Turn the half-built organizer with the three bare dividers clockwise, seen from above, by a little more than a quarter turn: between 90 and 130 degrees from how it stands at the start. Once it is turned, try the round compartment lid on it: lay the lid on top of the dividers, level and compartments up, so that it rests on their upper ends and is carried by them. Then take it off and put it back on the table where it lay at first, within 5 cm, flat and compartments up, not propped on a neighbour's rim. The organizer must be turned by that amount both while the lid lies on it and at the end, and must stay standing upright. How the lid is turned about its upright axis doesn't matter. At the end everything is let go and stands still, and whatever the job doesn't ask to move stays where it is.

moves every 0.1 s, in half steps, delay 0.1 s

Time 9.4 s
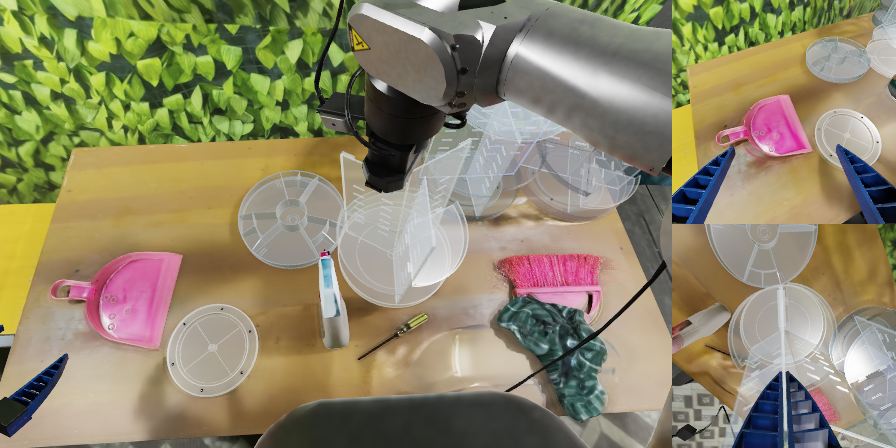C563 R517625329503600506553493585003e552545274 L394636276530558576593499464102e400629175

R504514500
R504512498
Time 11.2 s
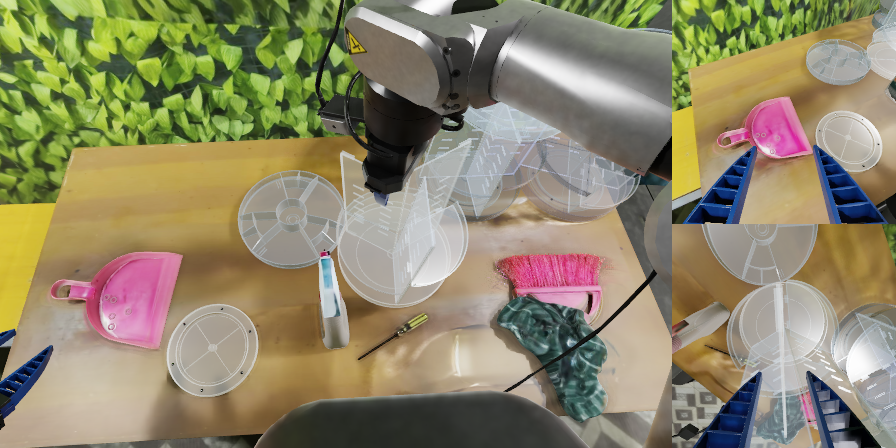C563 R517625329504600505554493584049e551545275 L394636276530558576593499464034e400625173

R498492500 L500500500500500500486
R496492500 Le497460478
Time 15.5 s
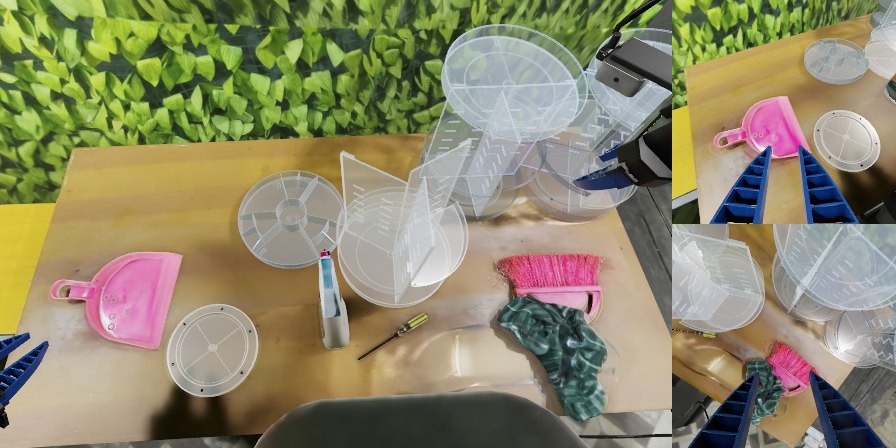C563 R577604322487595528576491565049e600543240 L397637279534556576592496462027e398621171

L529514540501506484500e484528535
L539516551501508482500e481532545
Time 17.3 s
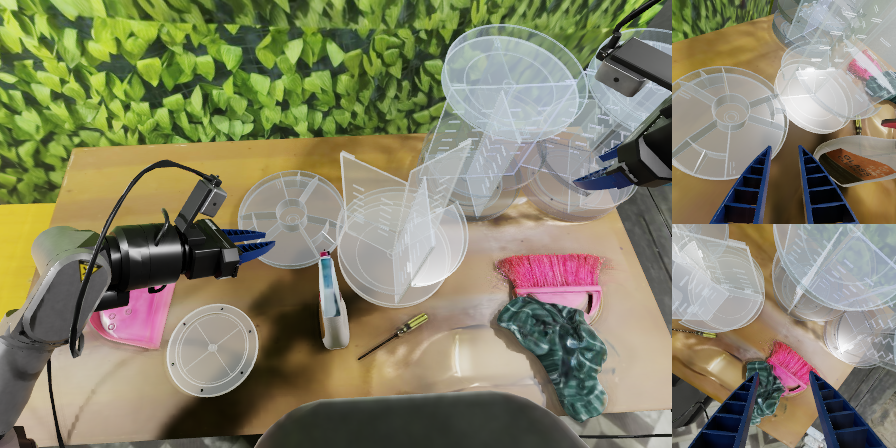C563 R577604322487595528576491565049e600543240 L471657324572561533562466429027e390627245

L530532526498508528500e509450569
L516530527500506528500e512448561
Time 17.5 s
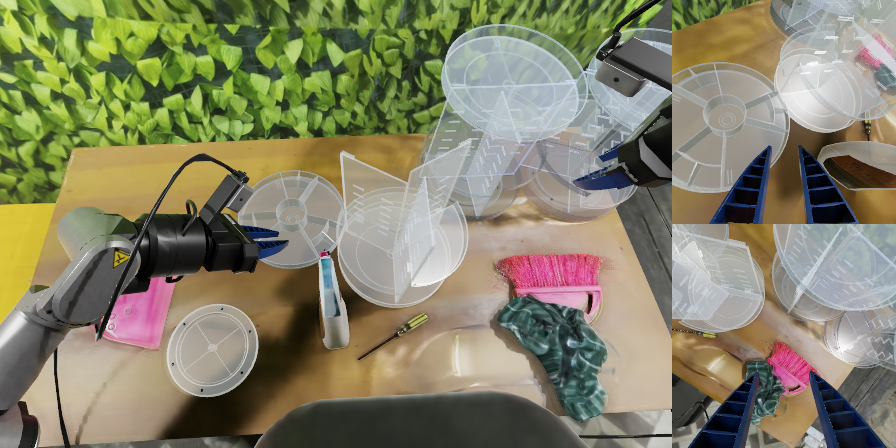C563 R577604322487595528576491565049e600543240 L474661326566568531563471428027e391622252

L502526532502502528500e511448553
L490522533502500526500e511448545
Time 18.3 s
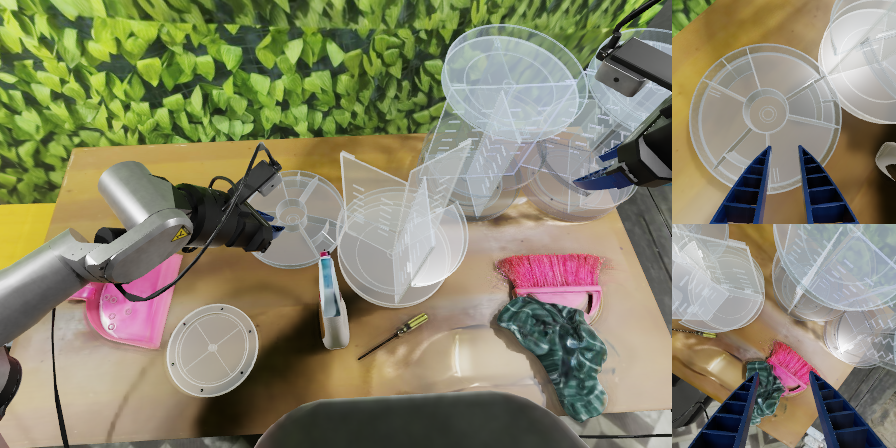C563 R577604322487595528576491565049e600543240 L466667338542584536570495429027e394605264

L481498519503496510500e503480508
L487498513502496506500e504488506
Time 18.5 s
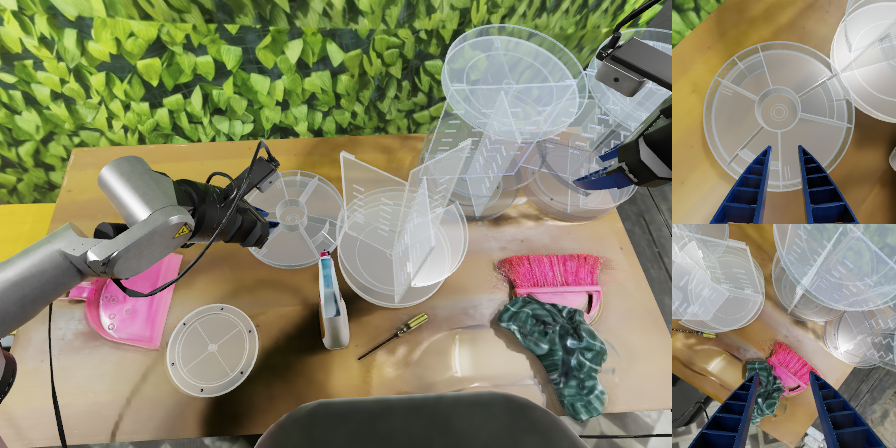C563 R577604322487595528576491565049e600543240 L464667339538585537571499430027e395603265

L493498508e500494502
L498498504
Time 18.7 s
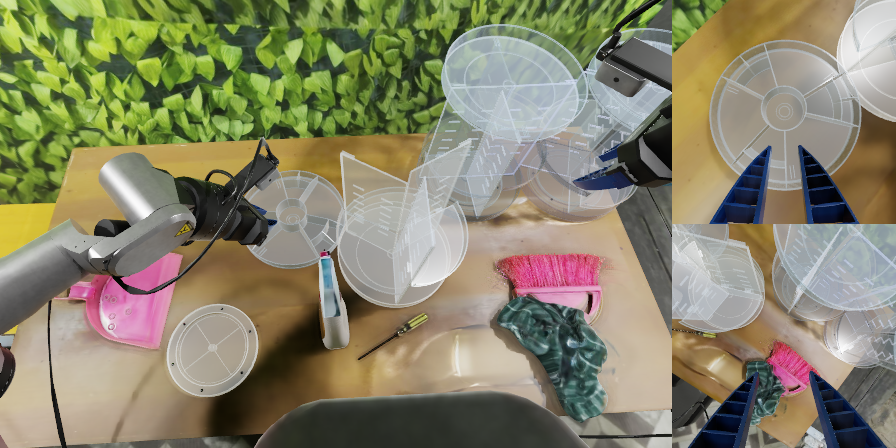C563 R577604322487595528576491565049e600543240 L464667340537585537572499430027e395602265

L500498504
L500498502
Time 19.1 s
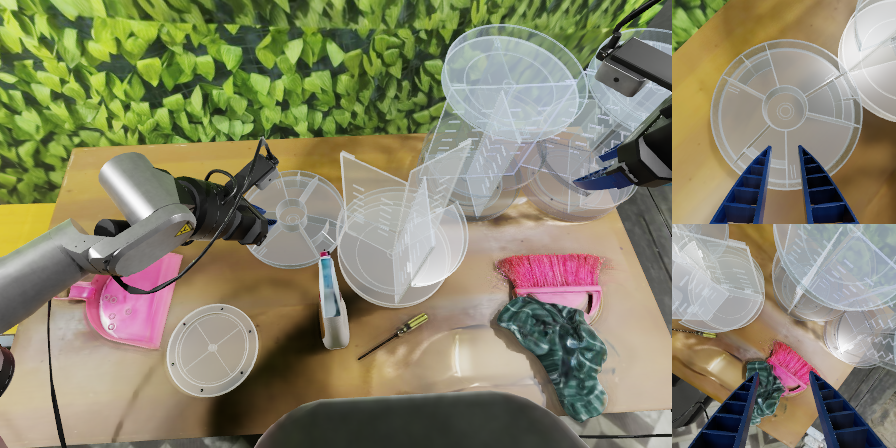C563 R577604322487595528576491565049e600543240 L464667340537585538572499431027e395602265

L505532508e508518505
L515596515e523550510
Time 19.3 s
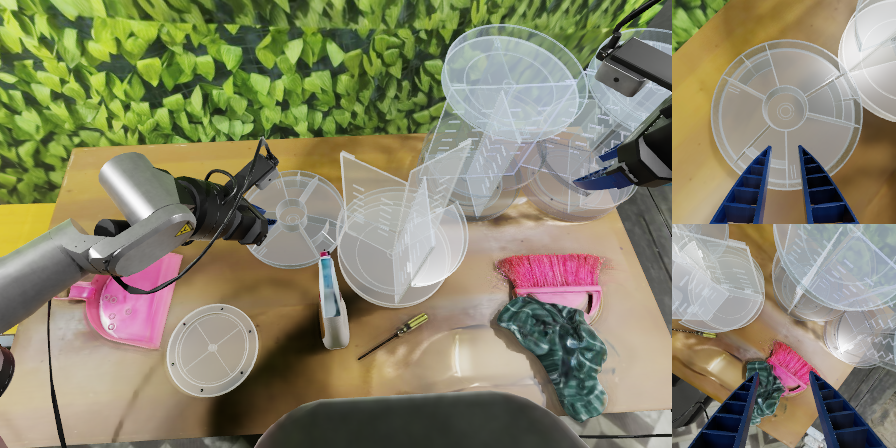C563 R577604322487595528576491565049e600543240 L464668341537584539572500431027e396604266

L520618505e527560510
L511568493e514534503
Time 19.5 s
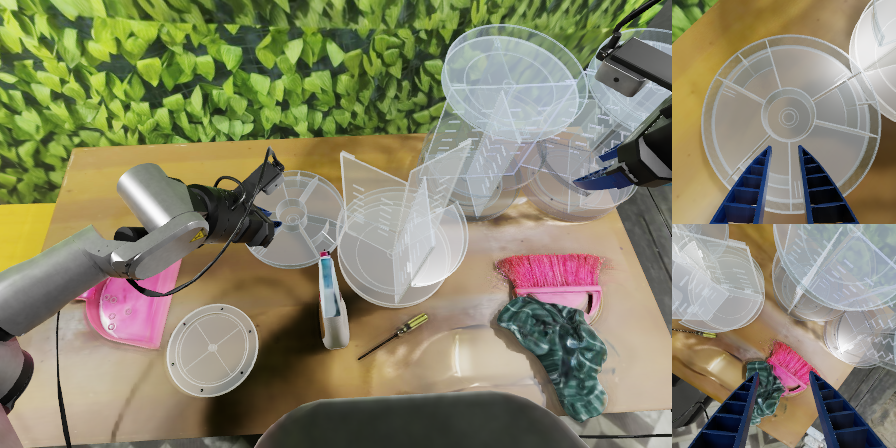C563 R577604322487595528576491565049e600543240 L466681342537585538572500431027e398608267

L502516498
hold
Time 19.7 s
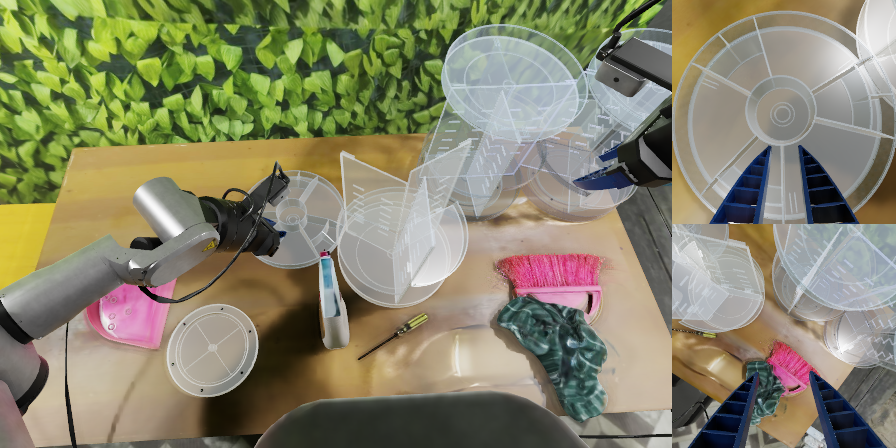C563 R577604322487595528576491565049e600543240 L466683342537585538572500431027e399610267

hold
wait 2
L502500500500500500474
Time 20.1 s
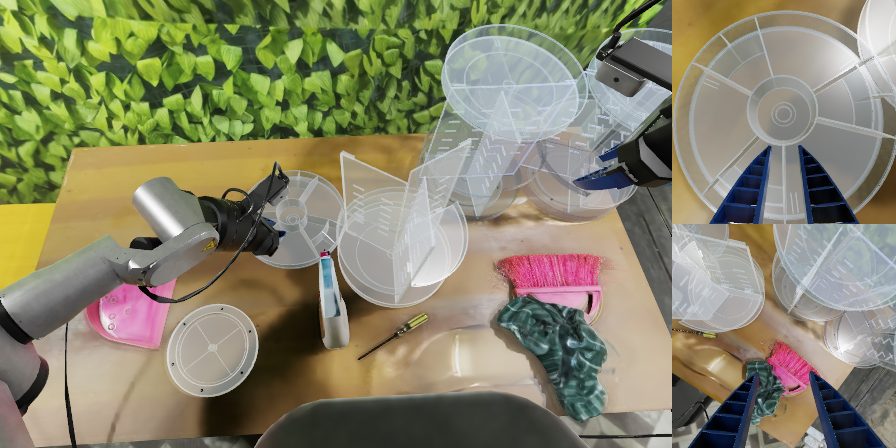C563 R577604322487595528576491565049e600543240 L466683342537585538572500431020e399611267

L502500500500500500474
L500498500500500500488
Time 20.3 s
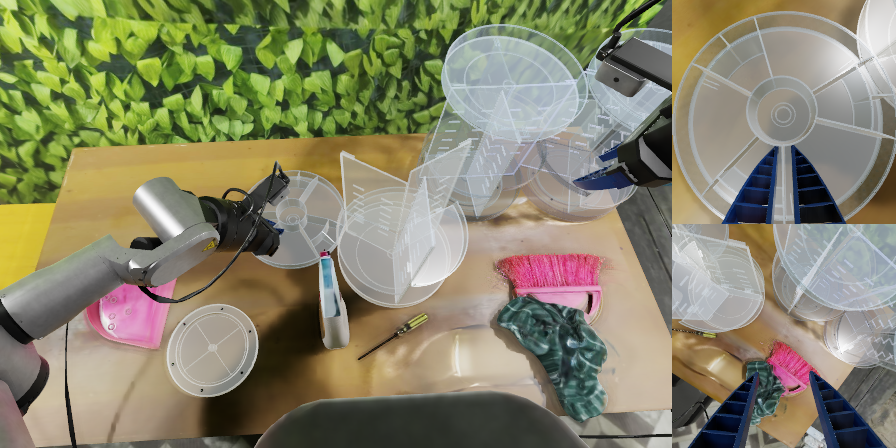C563 R577604322487595528576491565049e600543240 L466683342537585538572500431002e399611267

hold
hold
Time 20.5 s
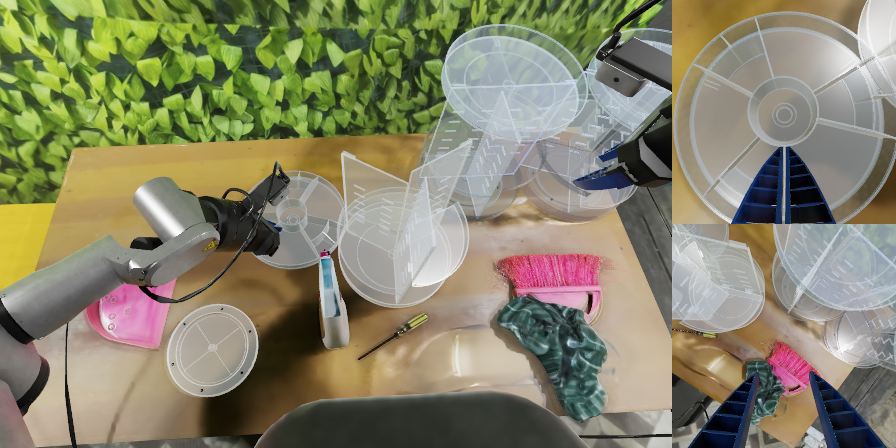C563 R577604322487595528576491565049e600543240 L466683342537585538572500431002e399611267

hold
L496492502
L492486501
L487480507
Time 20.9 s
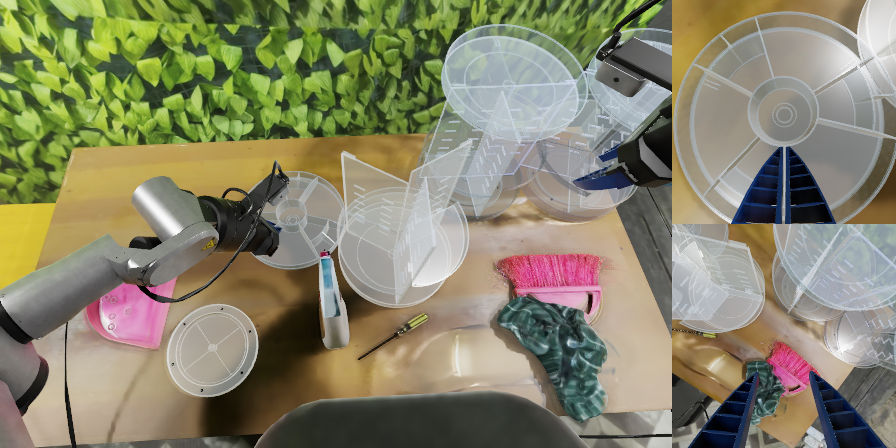C563 R577604322487595528576491565049e600543240 L465682342537585537572499431002e399610267

L485476509
L485480509
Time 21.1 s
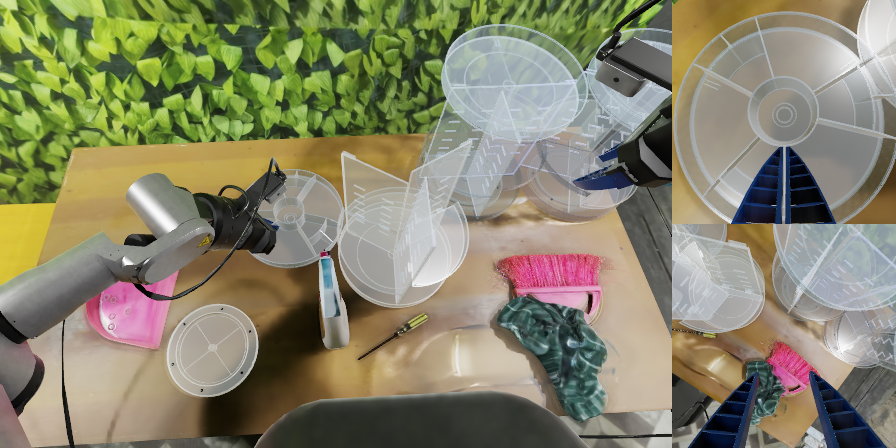C563 R577604322487595528576491565049e600543240 L464680342537585537572499431002e398609266

L492490505
L498498504
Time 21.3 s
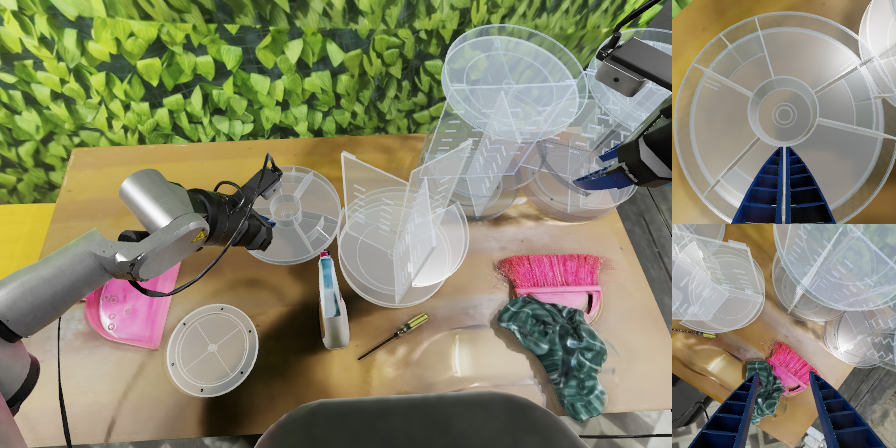C563 R577604322487595528576491565049e600543240 L463679343537585538572499431002e398608266

hold
hold
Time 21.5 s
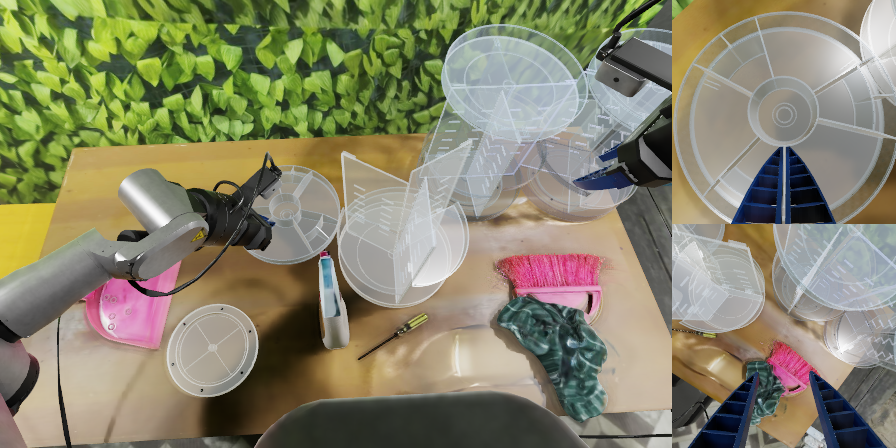C563 R577604322487595528576491565049e600543240 L463679343537585538572500431002e398608266

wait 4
L500490506e500494502
L496462524502496502499e507480513
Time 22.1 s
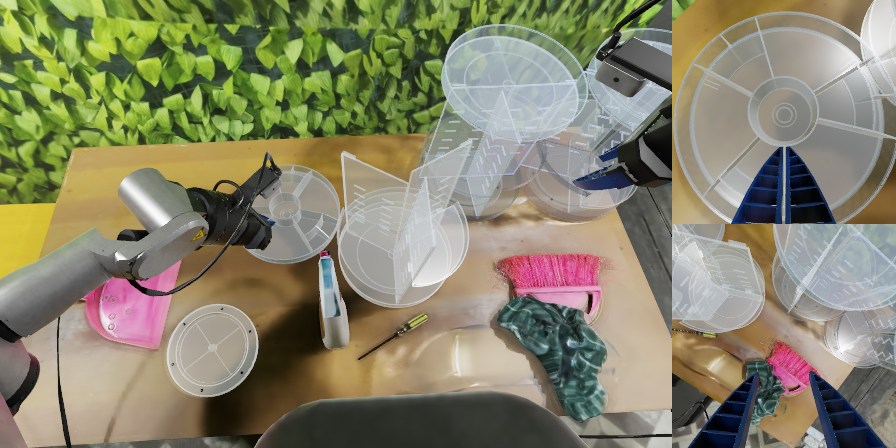C563 R577604322487595528576491565049e600543240 L463678344537585538572499431002e398607267

L495422546502490504499e517460523
L498382560502486502499e524442532
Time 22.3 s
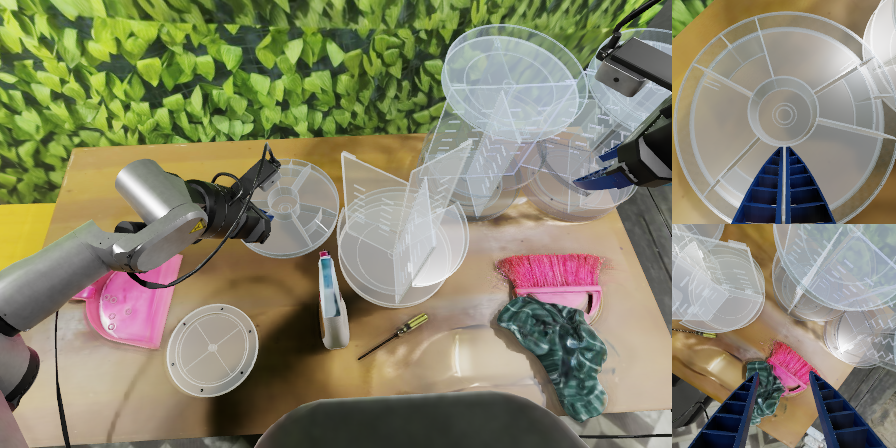C563 R577604322487595528576491565049e600543240 L462672347534586539574501433002e400604269

L504348564504484500499e530426532
L508324555506484498499e534414528
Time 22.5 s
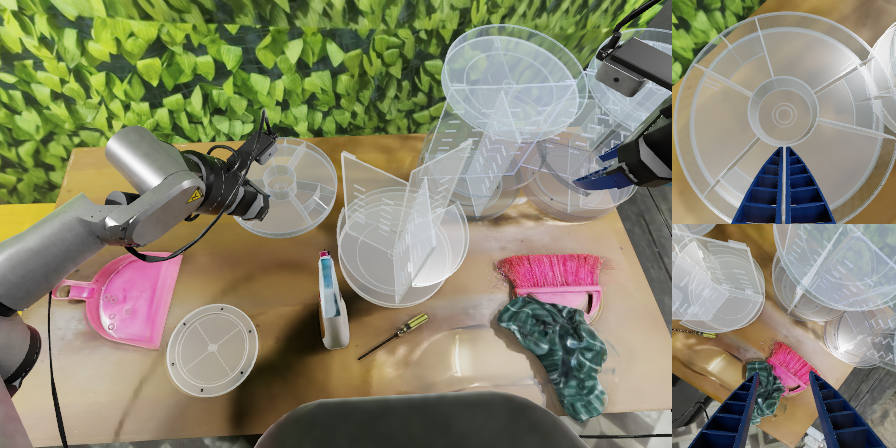C563 R577604322487595528576491565049e600543240 L462657354531586541578501438002e403597272

L517308539506484496499e539406523
L521308521504486496499e541406515
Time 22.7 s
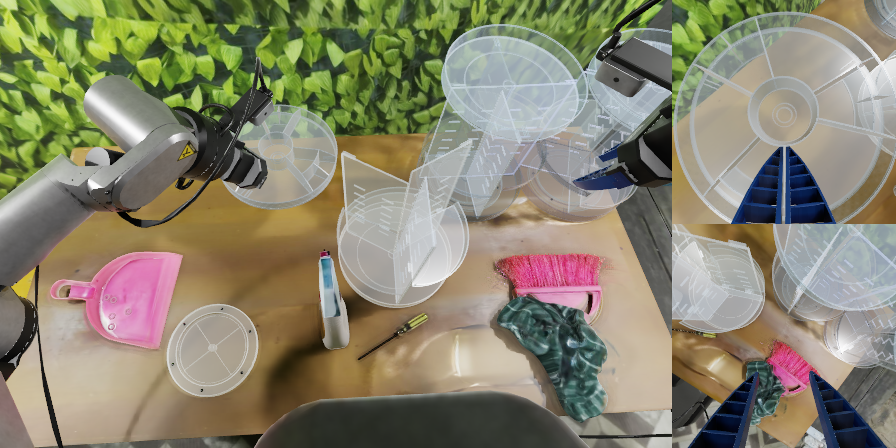C563 R577604322487595528576491565049e600543240 L464638358529585544582501443002e406588275

L526318504502490494499e540412507
L525342492502492494499e532422498
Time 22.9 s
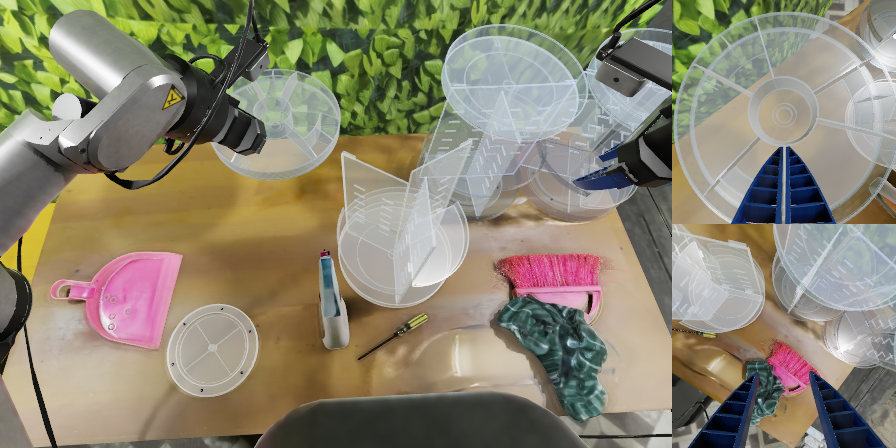C563 R577604322487595528576491565049e600543240 L467616358529584545584499446002e411577275

L519380485502494494499e524440494
L513430489e512466495
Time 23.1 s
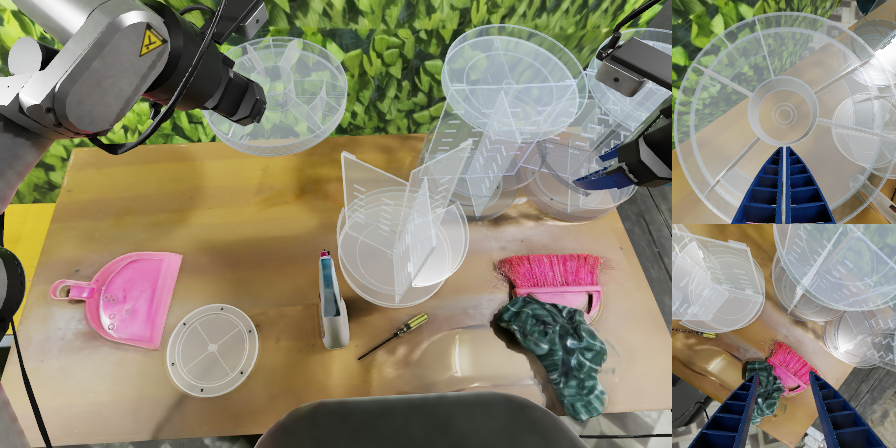C563 R577604322487595528576491565049e600543240 L468606356530583546585498447002e413572275

L502474496e504488498
L500494500
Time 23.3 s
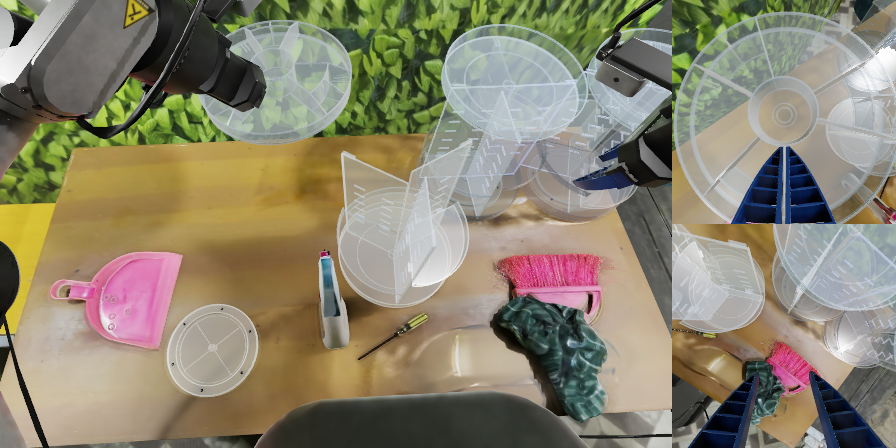C563 R577604322487595528576491565049e600543240 L469603356530583547585498448002e414570275

hold
hold
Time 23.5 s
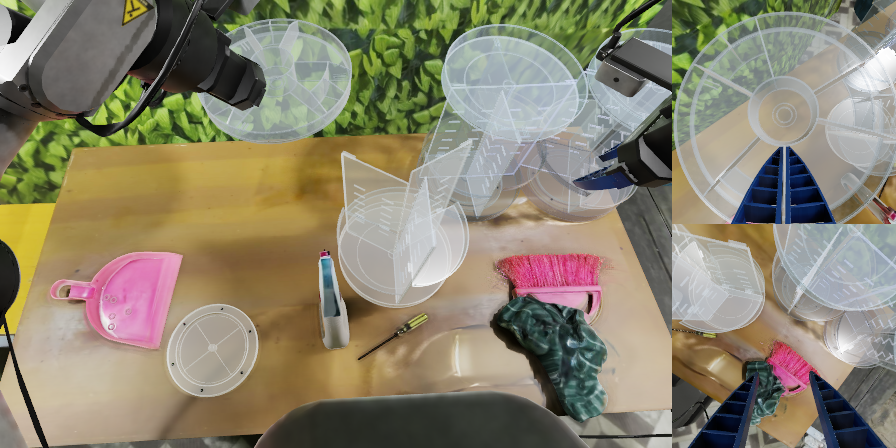C563 R577604322487595528576491565049e600543240 L469603356530583547585498448002e414570275

hold
L568500474502516500499e518496507
L705504401502552504499e563486520
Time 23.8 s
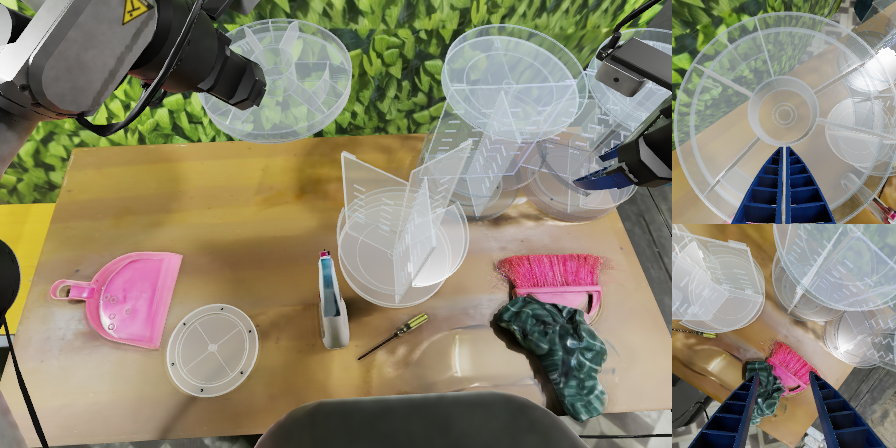C563 R577604322487595528576491565049e600543240 L473603354532583546584498445002e416570276

L794518323499580508499e602478527
L681514376500552506499e569484517
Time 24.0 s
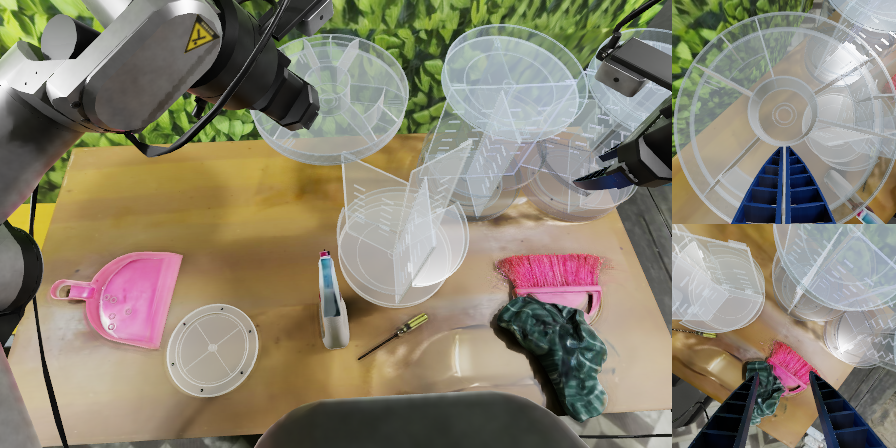C563 R577604322487595528576491565049e600543240 L504604337542584535564500423002e423568278

L589514420500530506499e542490507
L539510462500512504499e520496503
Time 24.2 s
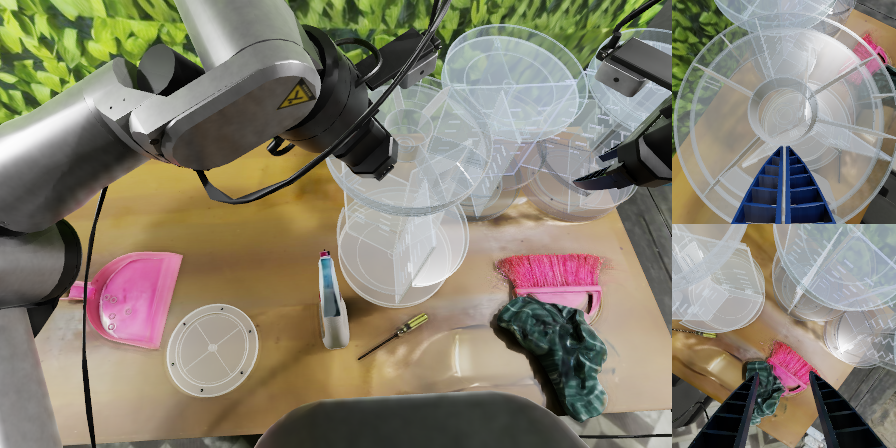C563 R577604322487595528576491565049e600543240 L512605330544585531557501418002e429567279

L524506478500508502499
L496500504
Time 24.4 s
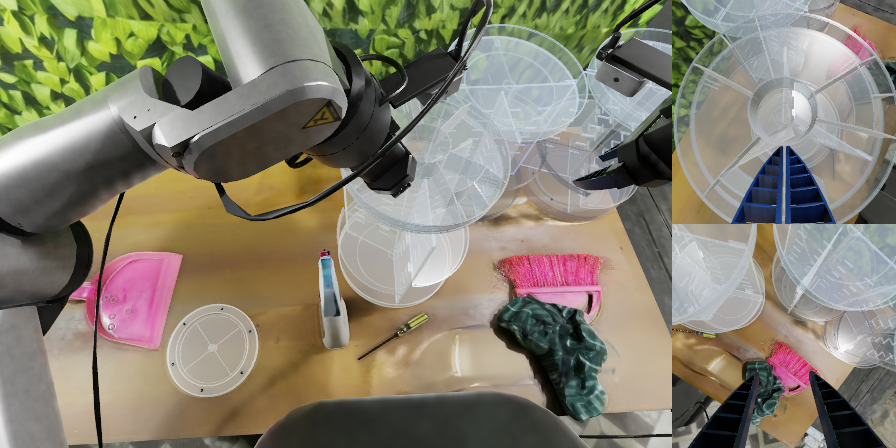C563 R577604322487595528576491565049e600543240 L516606326544585529554501416002e430567279

L498500504
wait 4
L498504500
L500506500
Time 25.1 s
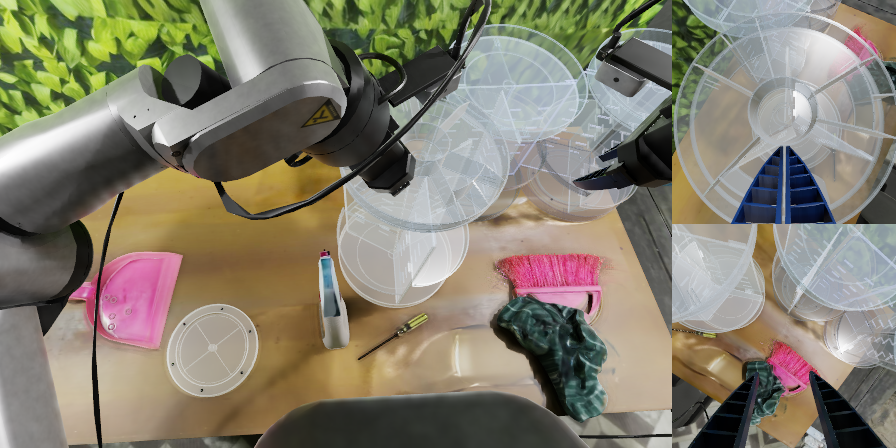C563 R577604322487595528576491565049e600543240 L516607326544585529554501416002e430567279

L500508500
L502508500e496486494
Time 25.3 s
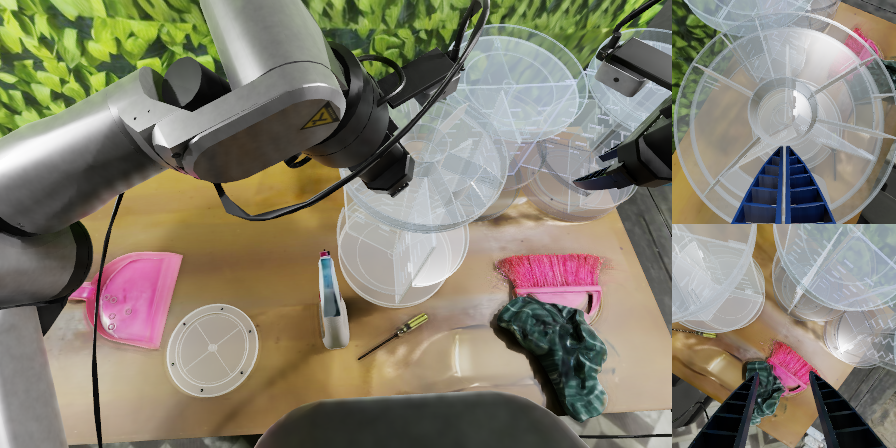C563 R577604322487595528576491565049e600543240 L516607326544585529554501416002e430567279

L500508500e497484492
L498506500
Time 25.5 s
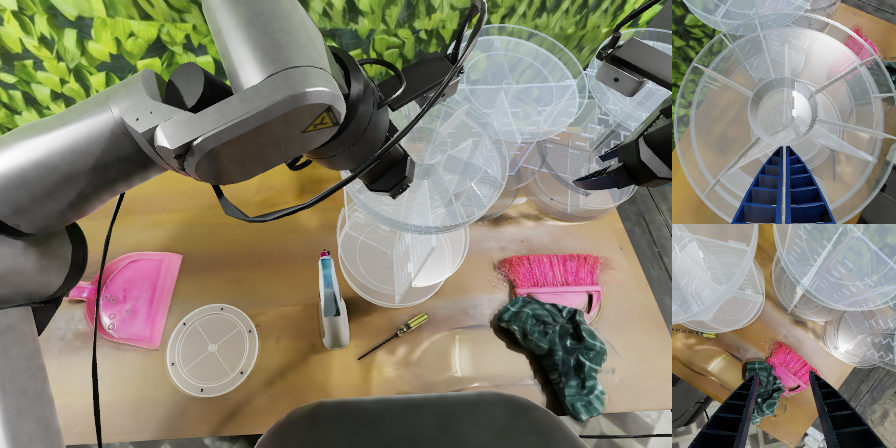C563 R577604322487595528576491565049e600543240 L516608327544585529554501416002e430566279

L500508498
L502508500
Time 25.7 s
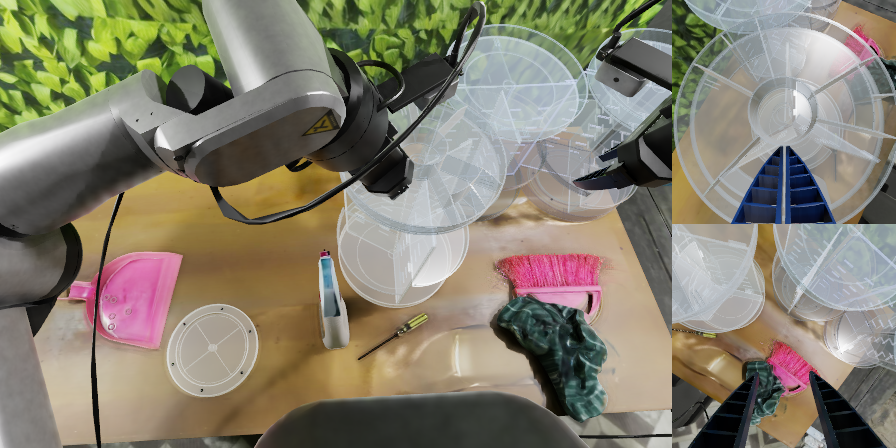C563 R577604322487595528576491565049e600543240 L516608326544585529554501416002e430565279

L500508502
L500508500498500500499
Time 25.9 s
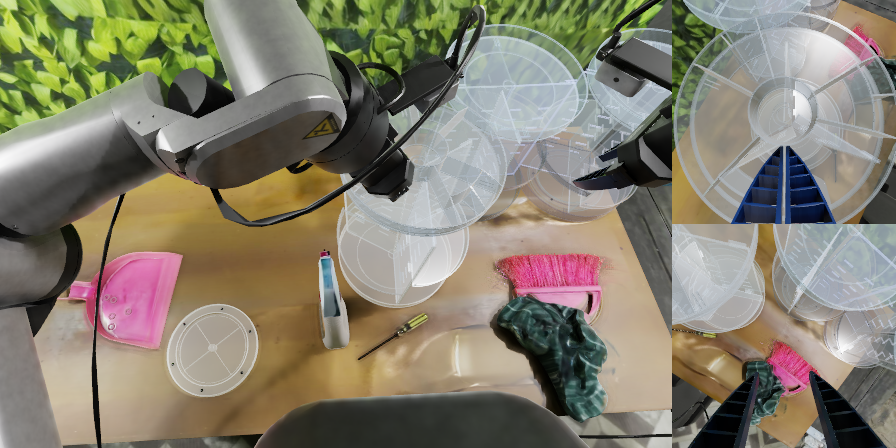C563 R577604322487595528576491565049e600543240 L516609327544585529554501416002e429566279

L500508500
L502508500e500490496
